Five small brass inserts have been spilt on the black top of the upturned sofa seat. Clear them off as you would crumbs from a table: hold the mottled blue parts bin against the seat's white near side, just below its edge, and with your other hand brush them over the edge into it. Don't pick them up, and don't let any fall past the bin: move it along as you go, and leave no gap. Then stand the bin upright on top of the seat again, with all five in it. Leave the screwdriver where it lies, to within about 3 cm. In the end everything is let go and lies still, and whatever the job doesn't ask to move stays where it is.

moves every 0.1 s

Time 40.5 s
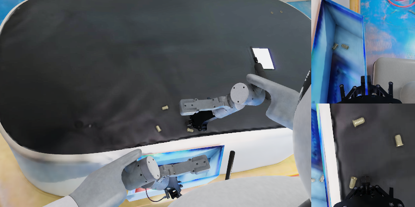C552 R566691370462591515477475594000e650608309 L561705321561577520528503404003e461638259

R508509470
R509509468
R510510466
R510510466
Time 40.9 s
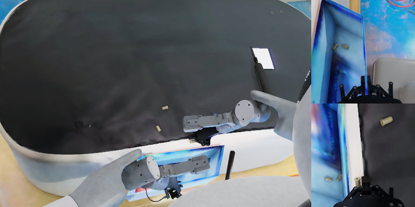C552 R569694358462591515477475594000e655607304 L561705321561577520528503404003e461638259

R501494484
R490478501
R484470512
R480477521 L499500499
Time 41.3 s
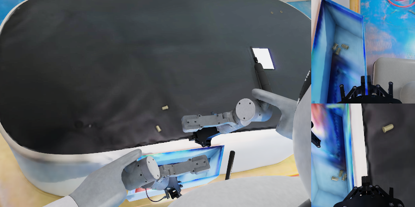C552 R566689357463592513477477595000e655606304 L561705321561577520528503404003e461638259

R479485529 L498500499
R477487533 L497500498
R484490522 L498500498
R484490522 L498500498
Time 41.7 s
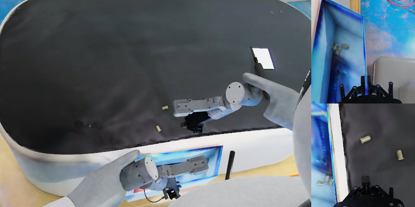C552 R559686366463592514477477595000e647607311 L560705321561577520528503404003e460638258

R482490527 L497500498
R476487532 L496499498
R484490521 L497500498
R484491521 L497500498
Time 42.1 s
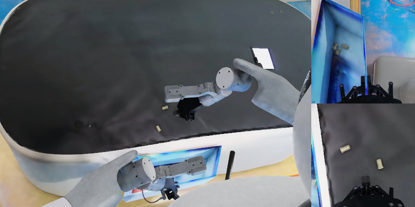C552 R553683376462592514477476595000e639607317 L558705320561577520528503404003e459637257

R482491526 L495500497
R476488531 L494500497
R483490520 L496500497
R486502518 L494500497
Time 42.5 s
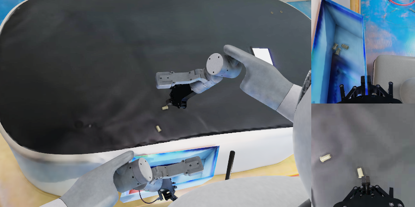C552 R546681385462592514477476594000e630606322 L556705320561577521528503404003e457636256

R486514523 L491500496
R490514514 L488501496
R495509502 L490501496
R502507488 L491500497
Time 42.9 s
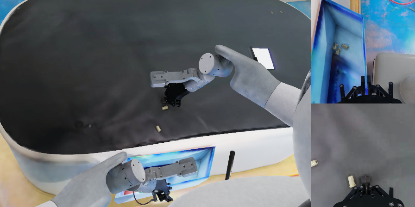C552 R543685389462591514477476594000e625608323 L552705319561577520528503404003e454635255

R505507478 L491500496
R508509469 L491500497
R510509466e523512483 L492501497
R510510465e523512482 L494500498
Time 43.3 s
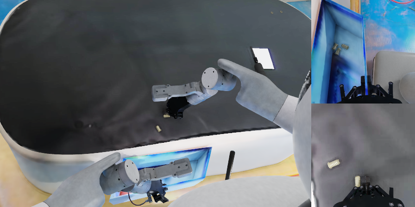C552 R546688377462591515477475594000e632611319 L548705318561577520528503404003e452633253

R509511464 L495500498
R510510465 L496500499
R511510464 L496501500
R511510465 L497501500
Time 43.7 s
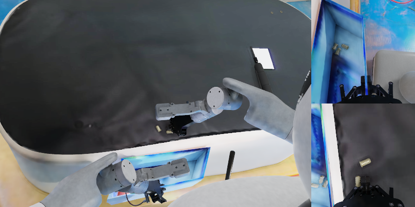C552 R549692364462591515477475594000e640614312 L547705318561577520528503404003e451632253

R511510465
R510510465
R510510465
R502492482
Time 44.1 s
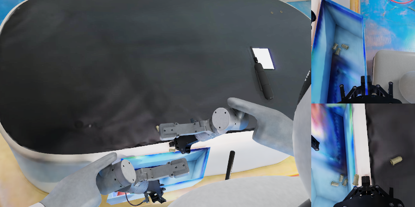C552 R552695350462592514477476594000e646615307 L547705318561577520528503404003e451632253

R494475500
R490473509
R485481519 L498500499
R481487526 L498500498
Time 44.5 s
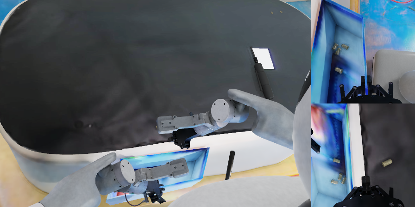C552 R548688354463592513477477595000e644614310 L546705317561577520528503404003e451632252

R480488527 L498500498
R479488527 L499499498
R478489529 L499498498
R480489526 L499498498
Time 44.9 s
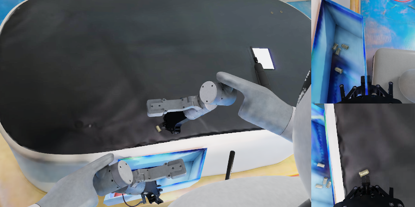C552 R542686363463592514477477595000e636613316 L545706317560577520528503404003e450631252

R484501521 L497498498
R488514519 L495498497
R493515510 L494498497
R497510500 L494499497
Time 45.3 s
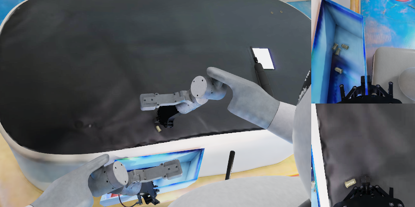C552 R537689370462592514477476594000e629614318 L542706316560577520528503404003e448630251

R501507489 L495499498
R504506482 L496499498
R507508473 L497498499
R509508471 L498498500
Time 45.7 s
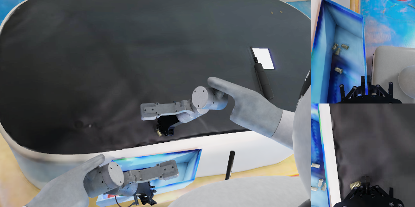C552 R538692362462591515477475594000e633616315 L540706316560577520528503404003e446629250

R510509470 L499498500
R510509470
R510509469
R509509469 L502498501
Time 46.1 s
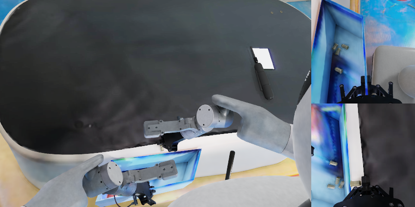C552 R541695350462591514477476594000e639618310 L539706316561577520528503404003e446628250

R510491483499500501500 L502498500
R511473496 L502499500
R511465507500500502500 L502499500
R507474507
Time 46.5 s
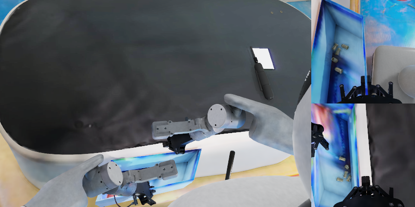C552 R545687347460591512477477594000e644615308 L539706316561577520528503404003e446628250

R508480508501500502500
R508481507500500503500
R509482508500500503500
R507485507500500503500
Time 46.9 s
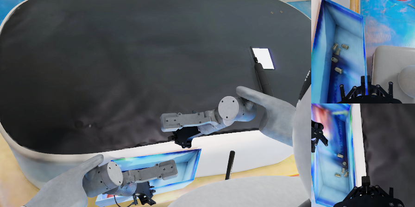C552 R547681349456589512477476594000e648612307 L539706316561577520528503404003e446628250

R505487505
R505489505500500501500
R504490504
R504491505500500502500e504500496
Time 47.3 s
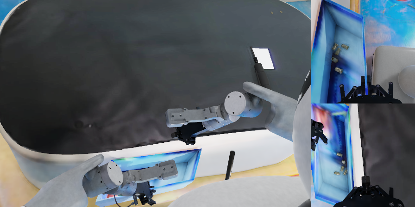C552 R549677350455588511477476594000e650611307 L539705316561577520528503404003e446628250

R503490504e504500496
R504493503
R503494502
R501496502
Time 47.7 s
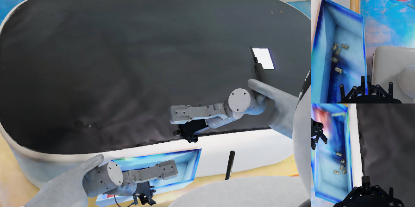C552 R550676351454588511477476595000e651610306 L539705316561577520528503404003e446628250

R500497502
R500497502
R500497501
R500497501
R500498501
R500498501
R500498501
R500498501
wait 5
R509489506499499504514 L500497497
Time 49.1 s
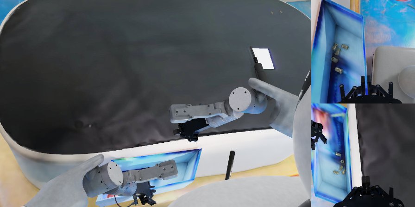C552 R550674351452587510477477594001e652610306 L540705316561577520528503404003e446628249

R517479512498498507512 L501494493
R523478518499499507509 L500494491
R526474519499499508513 L497476493
R529468522498499509512 L497456495
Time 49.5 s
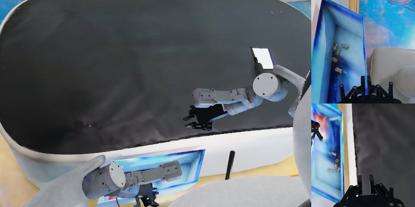C552 R556665355443582506476477594014e657605302 L540700313561577520528502404003e445627248

R533465525499499510520 L497445499
R532464525499498510514 L497446500
R533465524498499509520 L493454513503501501497
R531464525498499510514 L490461525505501502497
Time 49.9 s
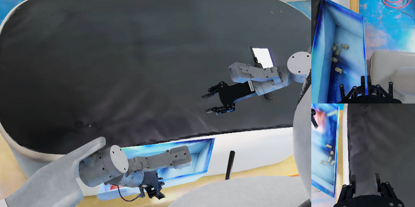C552 R569648365430571500476477594041e662600300 L540677314561577520527504404003e440621250

R527470522499499509520 L487478536507500502497
R523475520499499507514 L488491538507501502497
R520476516499499507508 L486500537506500502497
R519475517499499508514e500488507 L489499538507500502497
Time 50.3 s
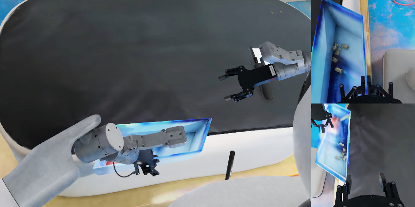C552 R578637372422562496477477594060e662597301 L535673328560576527526514404003e439620256

R519476516499499507512e499487509 L488500537506501502497
R522476518499499506508 L489498538506501501497
R512485511500500504500 L488499538506500502497
R503496505 L488499537506500502497
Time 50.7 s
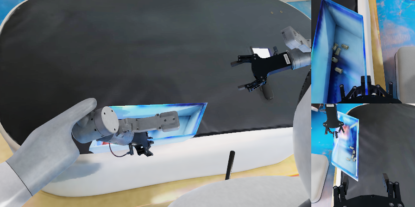C552 R584629377417556494477476594069e662593304 L531673343559574532523523405003e441620261

L489499534506500501497
L492499523504500501497
Re502490501 L493503518503500501497
Re502488501 L494505517
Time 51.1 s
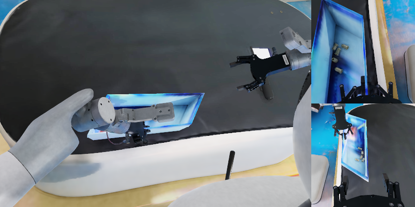C552 R584630376417556494478477595069e662592304 L528673352558573536522528407003e442621265

R502500502 L494506517502499501497
R501499502 L495504514
L496503511502500501497
L495502510
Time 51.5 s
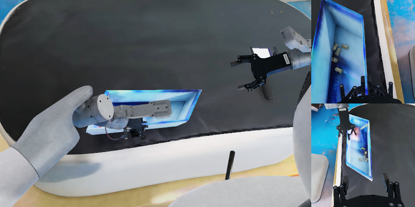C552 R584629377417556494477476594069e663590304 L527675356558573538522531407003e443621267

Re501491501 L496502509
Re501489501 L496504507
R502499501 L497506505
R501498501 L497507504
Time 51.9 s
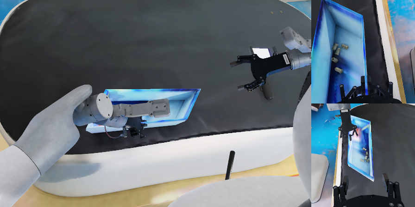C552 R584629377417556494477476594069e663587304 L527677358558572538521531407003e444622268

L497505503e503504498
L497503502e502504497
L497502501
L497502501
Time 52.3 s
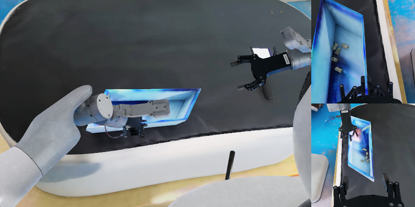C552 R584629377417556495478476595069e663587304 L527677358558572538521531407003e445623268

L497502501
L497502501
L497502501
L497501501
L498501501
L498501501
L498501501
L498501501
L498501501
L498501501
L498501500
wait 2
L499500501501500500514
L499500501501500500512
L499500500500500500509
L500502497
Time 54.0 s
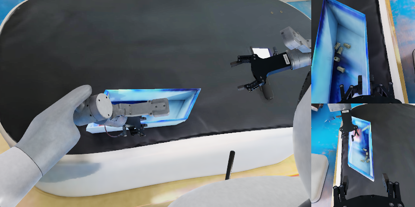C552 R584629377417556495478476594069e663587304 L527677360558572539522533408014e445623268

L500502497
L500502497
L501501497
L491483491499500500535
L482465486499500500535
